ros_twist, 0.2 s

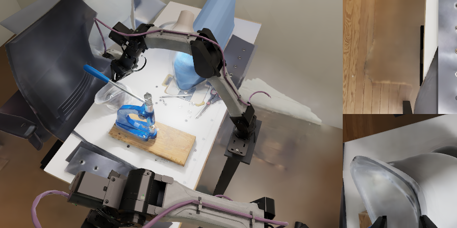R 540 -200 159, 43 37 -82, -12 -88 -46, 21. L 270 278 323, 49 2 -87, 3 -100 0, 90. Camera 53 369 977, 22 -51 -83, -92 -39 0

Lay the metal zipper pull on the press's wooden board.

right_twist: {linear: {x: -0.205, y: -0.071, z: -0.063}, angular: {x: -0.65, y: -0.02, z: -0.80}}
right_gripper: {position: 0.021}
left_twist: {linear: {x: 0.000, y: 0.000, z: 0.000}, angular: {x: 0.00, y: 0.00, z: 0.00}}
left_gripper: {position: 0.090}
